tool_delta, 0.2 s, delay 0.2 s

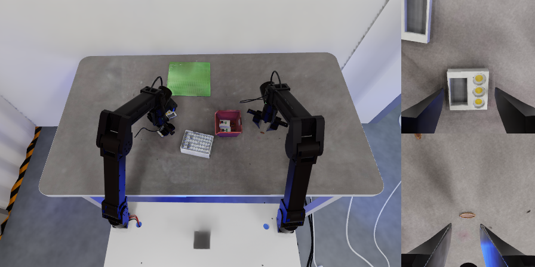R 255 927 545, 1 100 -1, 89 -1 -46, 31. L -191 949 552, -1 100 -1, 64 -1 -77, 55. Camera 968, -2 87 49, 100 2 0

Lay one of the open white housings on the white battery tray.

R500500500500500500499 L502499504500500499480
